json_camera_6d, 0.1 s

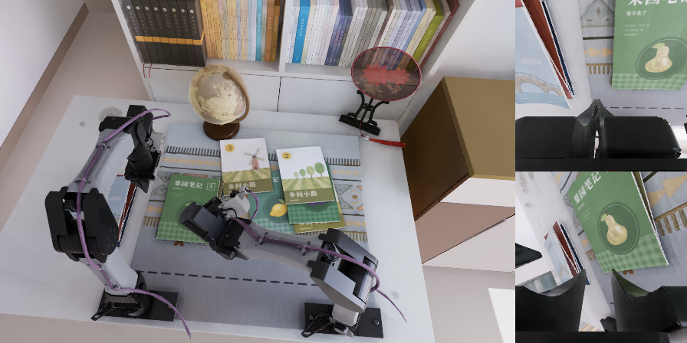R -171 131 896, -32 -25 91, 55 74 39, 32. L -323 45 921, -7 45 89, 99 15 0, 0. Camera 966, 2 -50 -87
{"right": {"position": [-0.171, 0.131, 0.896], "rotation": [0.774, -0.626, 0.097, 0.548, 0.738, 0.393], "gripper": 0.032}, "left": {"position": [-0.323, 0.045, 0.921], "rotation": [0.133, -0.881, 0.454, 0.989, 0.150, 0.001], "gripper": 0.000}}

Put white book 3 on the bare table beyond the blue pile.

{"right": {"position": [-0.156, 0.111, 0.927], "rotation": [0.700, -0.710, 0.072, 0.635, 0.666, 0.392], "gripper": 0.026}, "left": {"position": [-0.323, 0.045, 0.921], "rotation": [0.133, -0.881, 0.454, 0.989, 0.150, 0.001], "gripper": 0.000}}
